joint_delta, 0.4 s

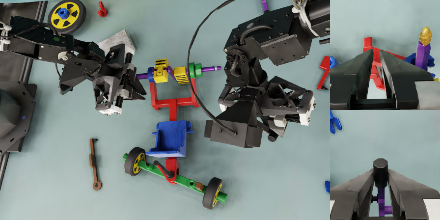R joints -2 -4 36 19 73 -84, -51 -223 101, -31 -24 -92, 25 91 -32, 13. L joints 10 7 35 -19 26 -151, 44 66 57, -5 -39 -92, 100 -6 -3, 6. Camera -244 -205 707, 34 29 -89, 10 -96 -27

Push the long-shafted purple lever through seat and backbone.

R404518469625555262488 L500500500500500500499
